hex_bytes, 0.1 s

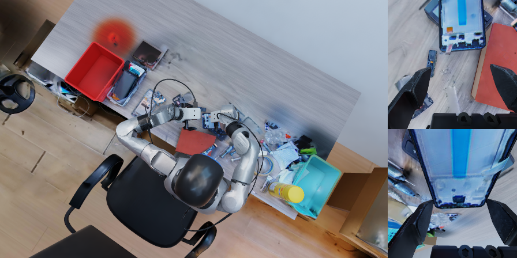R 182 1142 213, 29 96 -1, 2 1 100, 73. L 3 1133 218, 61 79 -2, -2 0 -100, 81. Camera 1218, 0 99 15, 100 0 0

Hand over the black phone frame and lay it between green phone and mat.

8008008008008008004C481D80A8327FF7DB7DF000
